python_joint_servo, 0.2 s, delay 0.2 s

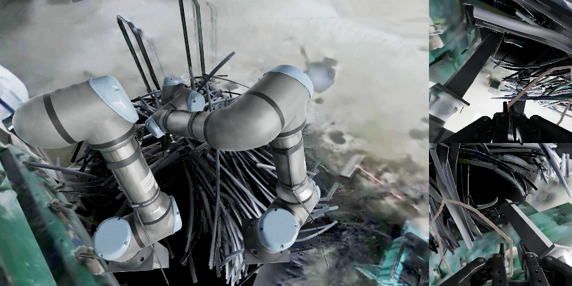R joints -44 -116 -101 -67 123 101, 367 142 282, -53 22 -82, -76 -54 35, 24. L joints -66 -114 -104 -97 86 -32, 395 257 269, -62 -34 -71, 72 -61 -34, 5. Camera -129 -45 1164, 52 -3 -86, -5 -100 1
right.servo_j([-0.772, -2.023, -1.770, -1.174, 2.141, 1.766])
right.gripper.move(0.024)
left.servo_j([-1.161, -1.991, -1.809, -1.698, 1.507, -0.563])
left.gripper.move(0.005)

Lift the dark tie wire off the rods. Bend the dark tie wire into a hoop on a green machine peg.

right.servo_j([-0.799, -2.003, -1.721, -1.259, 2.134, 1.736])
left.gripper.move(0.000)
